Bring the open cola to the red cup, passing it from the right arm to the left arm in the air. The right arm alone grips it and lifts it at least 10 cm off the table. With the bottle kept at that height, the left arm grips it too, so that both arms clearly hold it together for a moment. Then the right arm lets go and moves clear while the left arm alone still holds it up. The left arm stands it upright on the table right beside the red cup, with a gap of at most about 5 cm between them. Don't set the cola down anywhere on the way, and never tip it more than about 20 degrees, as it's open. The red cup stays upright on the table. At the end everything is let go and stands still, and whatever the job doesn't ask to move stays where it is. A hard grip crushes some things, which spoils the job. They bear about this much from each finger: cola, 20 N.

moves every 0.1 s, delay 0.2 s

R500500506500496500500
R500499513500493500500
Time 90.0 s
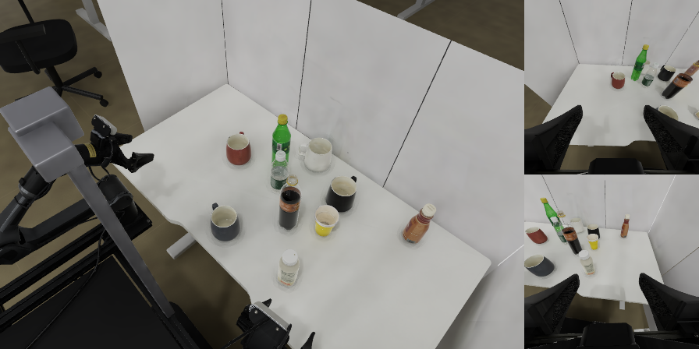C551 R513690303554550568579498438100 L414687420561550561573495432100

R501498530500486501494
R502497545499481501494
R502496562499478501492
R502494572499479501494
R502493577500482501492
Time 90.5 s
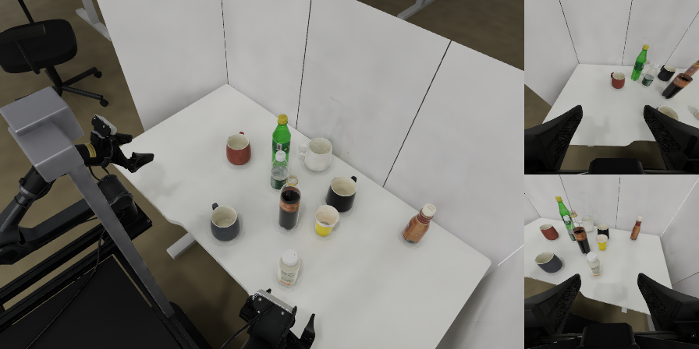C551 R514689313542552575588498452094 L414687420561550561573495432100

R502492579500485500494
R503489580501489500492
R503487580502491500495
R505488579501493500491
R505490579501494499493
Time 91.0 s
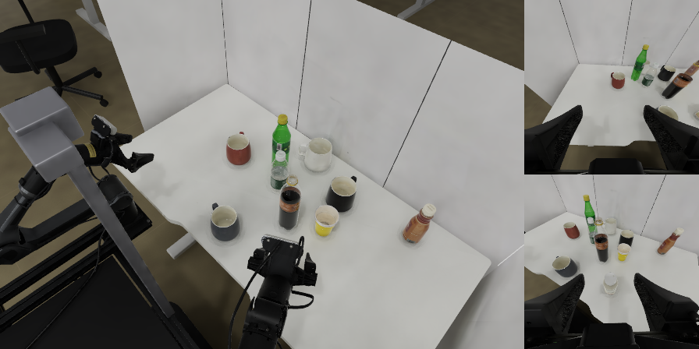C551 R514689341522556580596500473083 L414687420561550561573495432100

R504493573501495500494
R504495567501497500500
R504499550
R503499538501499500500
R502499521
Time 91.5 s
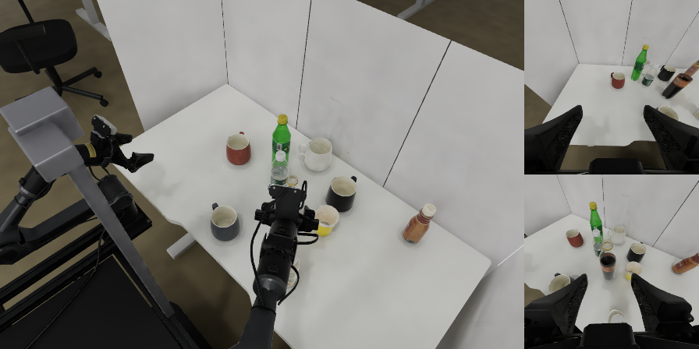C551 R516688373516558580598500481073 L414687420561550561573495432100

R501497512
R501496506
R501496505
R501497505
R501497505
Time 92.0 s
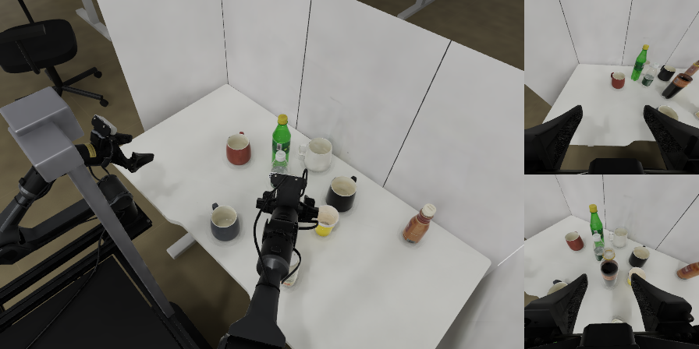C551 R517688379515559580598501481073 L414687420561550561573495432100

R501497504
R500498502
hold
hold
hold
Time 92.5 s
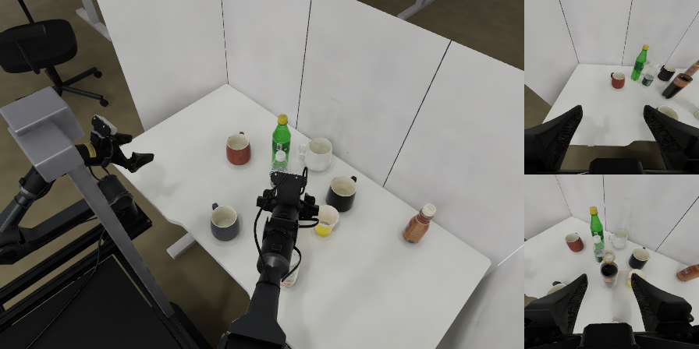C551 R517688380515558580598500481073 L414687420561550561573495432100

R501504507500500500495
R502507513500500500495
R503511525500500500493
R505514532500499500493
R506515537500500501493
R506514537500499500493
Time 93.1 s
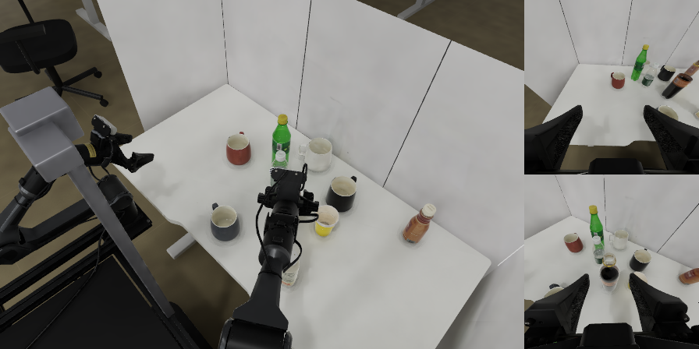C551 R518691385515558580598500482065 L414687420561550561573495432100

R505510530501500501493
R504506522501501501493
R503502512501501501493
R501500505501501501493
R500499501500500501493
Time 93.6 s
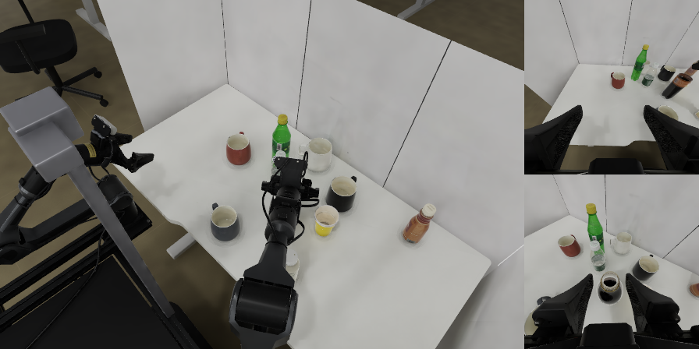C551 R520696398514558580598499483053 L414687420561550561573495432100

R500499500500500501493
R500500500500500500493
R501501499500501501493
R501501499500501501493
R500501499500500500493
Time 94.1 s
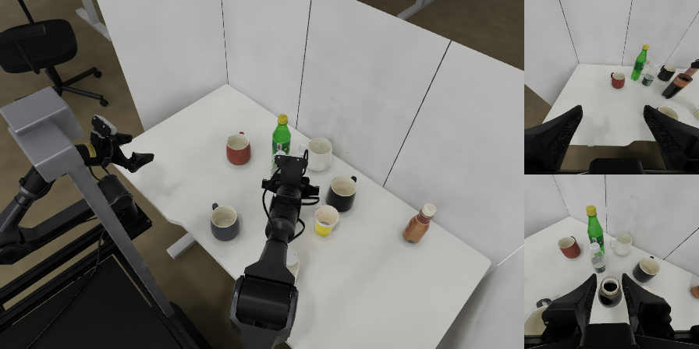C551 R520696399514558580599500483040 L414687420561550561573495432100

R500501499500500500493
R500501499500500500493
R500501499500500500493
hold
hold
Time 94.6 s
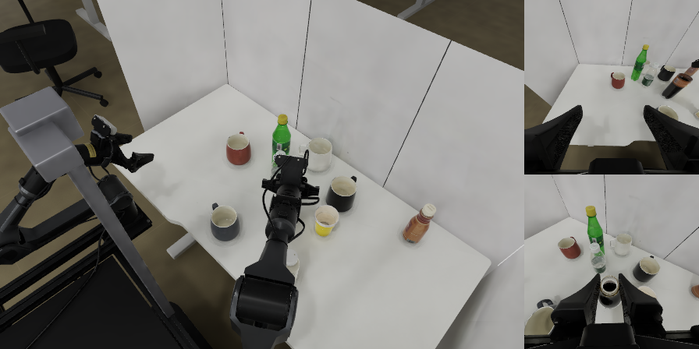C551 R520696399514558580598500482029 L414687420561550561573495432100

R500495499500500500495 L505499498500505500500
R500490499499500500507 L511499496501510499500
R500480499 L522498493502517498500
R499470499 L530497491503522498500
R498456500501499500500 L543496487503527497500
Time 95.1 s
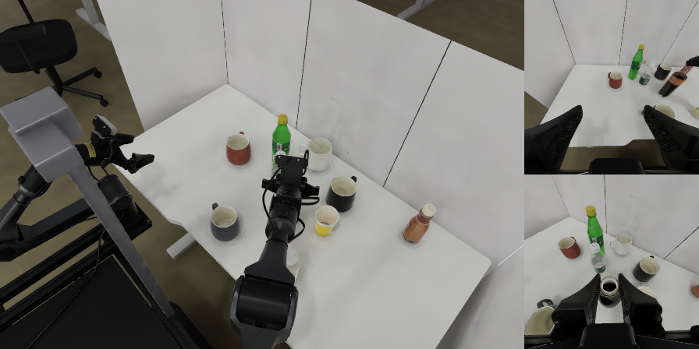C551 R520696399514559580598500483029 L415686419565550558569495427100

R498442501504498499500 L552495483503531496500
R494428503507492499500 L565493478503532494500
R490420504509487499500 L573491474503531492500
R484424503509481499500 L578489473504527491495
R481432501508478499500 L581488471503523490495
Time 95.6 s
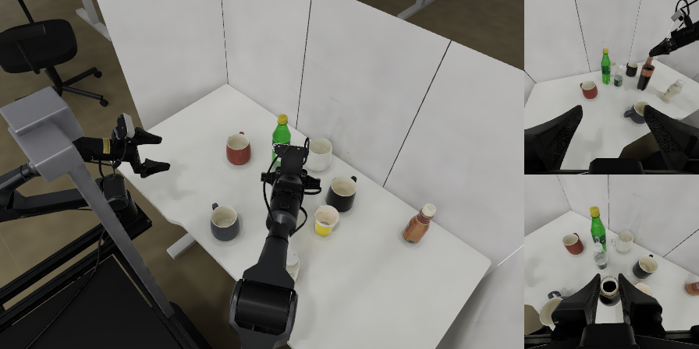C551 R518687398509565576599500488029 L434685413584545529535496406100

R477444499507478499500 L582488472502518489495
R475454498507479500500 L582489472502515489500
R475465498506483500500 L577489475501511489500
R475472499506485500500 L572487478501508489500
R480477499506490500500 L556488485500505490500
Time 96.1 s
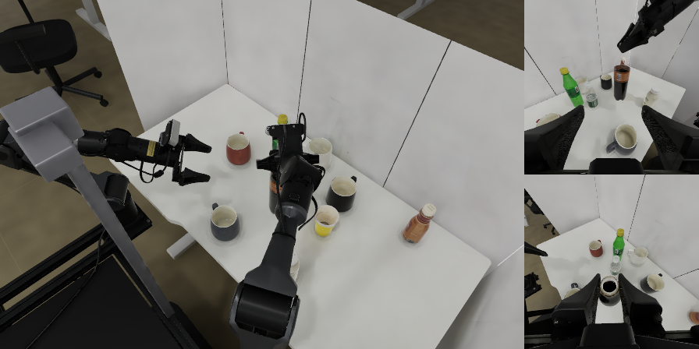C551 R511671399489562577599501513029 L464684403593537505507498400094

R483478500506493500500 L542491491501503492500
R489478501506496500500 L524494495500501495500
R492479501506498500500 L513493497499501496500
R494478501506499501500 L506494498
R496478501506499501500 L504495499
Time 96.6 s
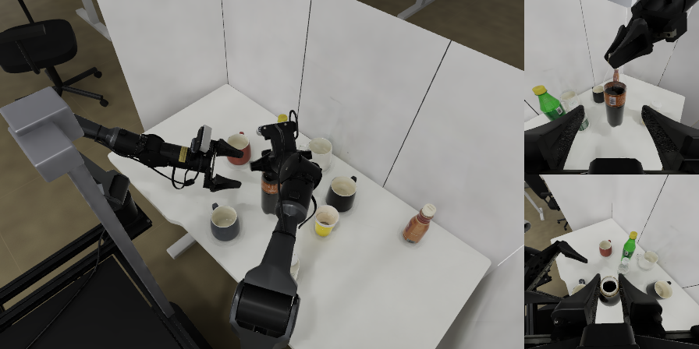C551 R505669398478562575596502527029 L485683397595530499499499400093

R496478501506499501500 L504495499
R496478501506499500500 L504496500
R497481501505500500500 L503496500
R498485500504500500500 L502497500
R499490500
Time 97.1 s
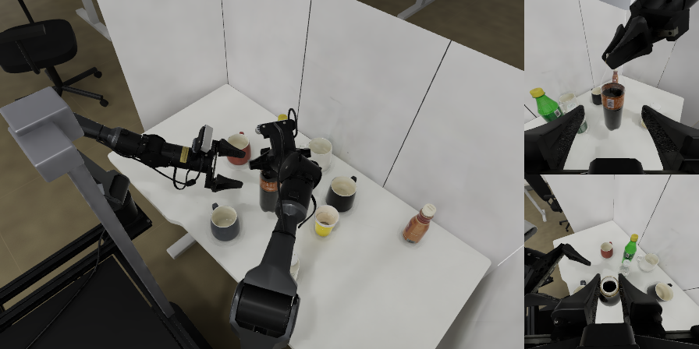C551 R504667398477561576596502528029 L486682397596528498498499400093

R500494500
R500498500
hold
hold
hold
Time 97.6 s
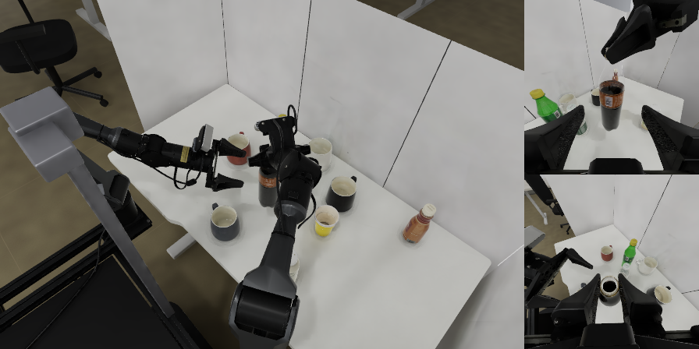C551 R503664398477559578596501528029 L487682397596527498498499400093

hold
L507502500
L514503501501500500500
L526505501501500500495
L534506501502500500495
L538506500502500500494
L538506500502500500494
L531503500502500499494
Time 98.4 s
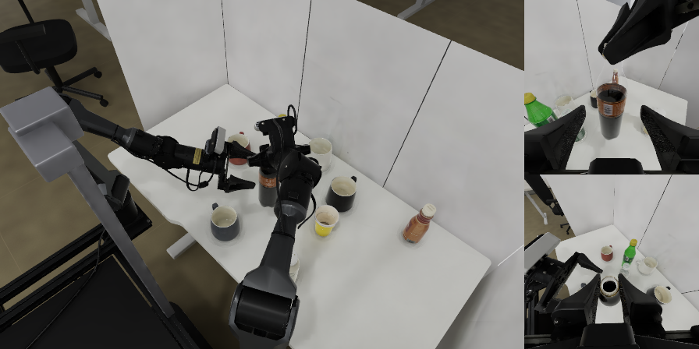C551 R503664398477559578596501528029 L496684396596528498498499400088

L523502501502500499494
L512501501501500499494
L505500501501499500494
L501499501501500500494
L500499501501500500494
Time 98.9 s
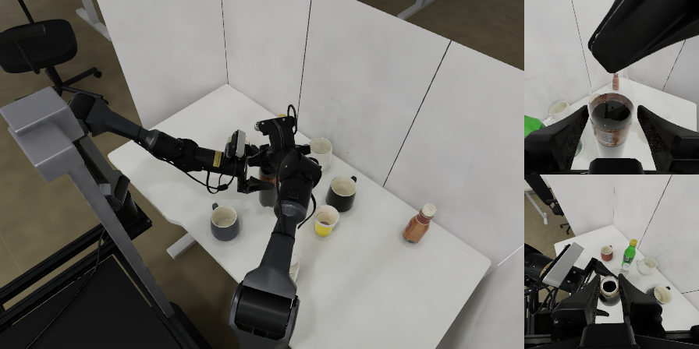C551 R503664398477559578596501528029 L506686396596528498498501400078

L500500501500500500494
L499500500500500500494
L499500500500500500494
L499501500500500500494
L500501501500500500494
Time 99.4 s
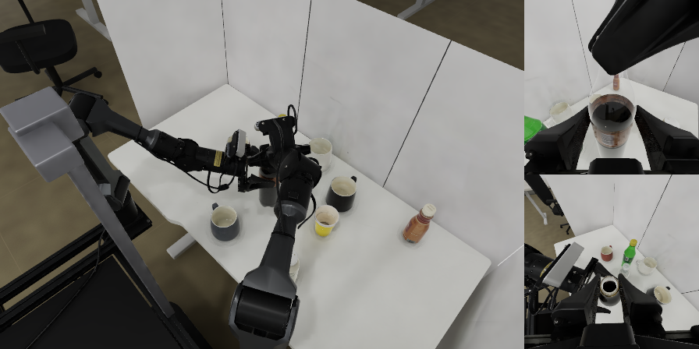C551 R504664399477558578596501528029 L506686396596528498498501400067

L500501500500500500494
L499500500500500500495
hold
L500501500500500500495
L500500500500500500507
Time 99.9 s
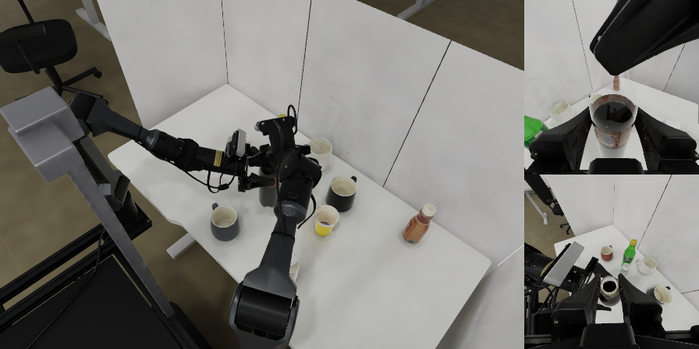C551 R504664398477559578596501528029 L506686397596528499498501400062

hold
hold
hold
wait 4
R500500499500500500527
R500500499500500500527
